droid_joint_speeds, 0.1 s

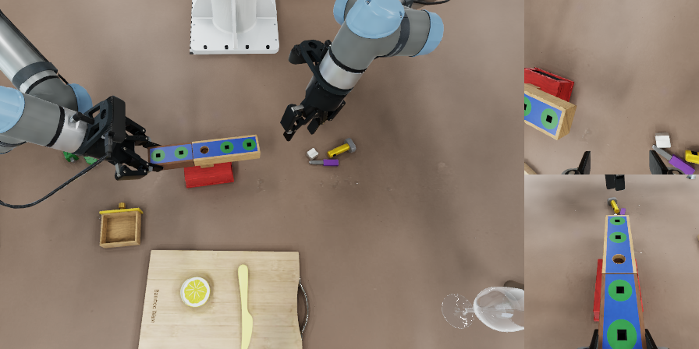R joints 46 -62 71 -18 138 -11, 499 -180 99, -7 64 -76, 99 11 0, 49. L joints -35 -118 -100 -113 -112 83, 459 138 125, 15 -28 -95, -40 86 -32, 67. Camera 848 10 803, -39 5 -92, 5 100 4

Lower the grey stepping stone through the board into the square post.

[0.00, 0.00, 0.00, 0.00, 0.00, 0.00, 0.91, 0.00, 0.06, -0.03, -0.07, 0.01, 0.12, 0.24]
